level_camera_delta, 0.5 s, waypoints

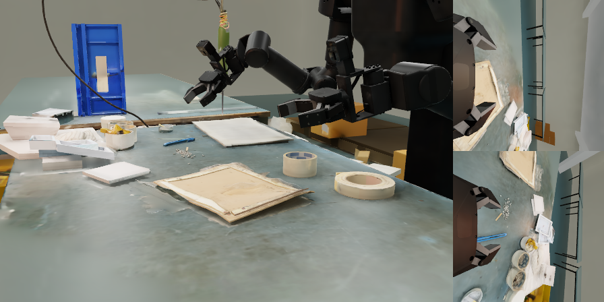R -106 206 1470, -62 62 -48, -61 0 79, 83. L 112 159 906, -94 25 -23, -24 -1 97, 107. Camera 346, 0 24 97, 100 0 0

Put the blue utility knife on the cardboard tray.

R474586537509489489453 L545491419500477500500
